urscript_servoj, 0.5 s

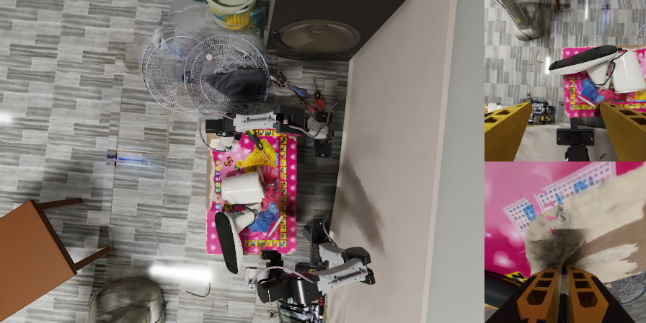R joints 0 126 91 -55 1 -71, 412 -239 12, 1 0 -100, 95 -32 1, 6. L joints 13 77 97 -84 5 12, 273 287 310, 44 1 -90, 1 -100 -1, 94. Camera 357 -47 1529, 0 -4 -100, -100 -4 0
servoj([-0.0052, 2.1936, 1.5869, -0.9605, 0.0096, -1.2428]) # right
rq_move(238) # right
servoj([0.2194, 1.3461, 1.6978, -1.4694, 0.0942, 0.2031]) # left
rq_move(0) # left

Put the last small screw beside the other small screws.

servoj([-0.0024, 2.1756, 1.6135, -1.0156, 0.0114, -1.2418]) # right
rq_move(249) # right
rq_move(1) # left
